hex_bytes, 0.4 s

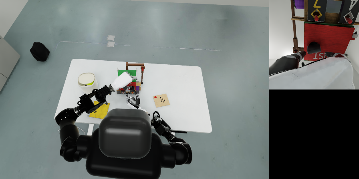R -22 999 505, -5 -16 99, -100 8 -4, 43, tips -25 130 203, -32 187 214, -39 127 163, -60 130 156, -82 134 150. L -13 927 538, 64 75 13, 59 -60 55, 55, tips 28 106 189, 28 194 198, 37 127 148, 58 132 141, 79 136 135. Camera 1099, -1 88 47, 100 1 0

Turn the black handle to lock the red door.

7FC7FB8A87E57EC8167C180080080080080080080080080080080080080080080080080080080080080058A800800800800800800800800800800800800800800800
